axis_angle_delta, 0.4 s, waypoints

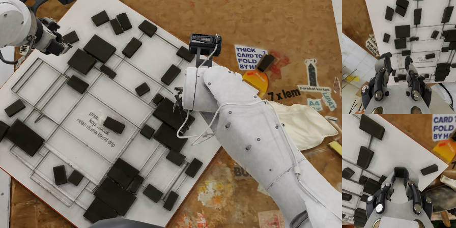R 524 45 35, 32 9 -94, 27 -96 0, 22. L 475 368 161, 32 -11 -94, -34 -94 0, 34. Camera 184 4 981, 27 10 -96, 35 -94 0

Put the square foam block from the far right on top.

right position: 0.1 0.1 4.2; rotation: 0.65 -0.71 0.25 0.2; gripper: 1.3
left position: 0.0 0.0 0.0; gripper: 3.4
